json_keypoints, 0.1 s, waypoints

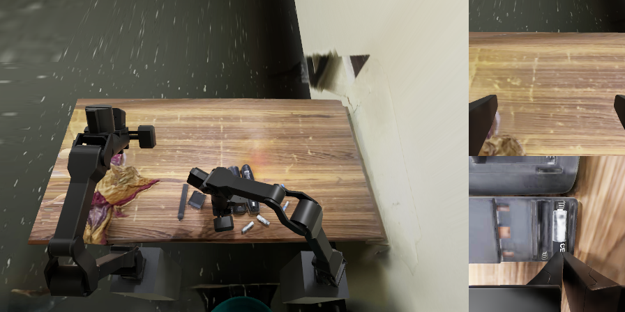R 197 37 32, 0 1 -100, -98 -18 0, 0. L 350 309 289, 77 1 -64, 2 -100 1, 86. Camera -127 -8 972, 50 0 -86, 2 -100 1
{"right": {"points": [197.1, 36.3, 151.6, 206.9, 38.9, 31.6, 187.2, 35.4, 31.6]}, "left": {"points": [258.6, 308.5, 366.0, 351.4, 256.3, 289.4, 349.5, 362.3, 288.3]}}

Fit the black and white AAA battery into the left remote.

{"right": {"points": [198.0, 28.7, 145.4, 207.2, 30.2, 25.3, 187.6, 26.5, 25.5]}, "left": {"points": [258.6, 308.5, 366.1, 351.4, 256.3, 289.5, 349.5, 362.3, 288.4]}}
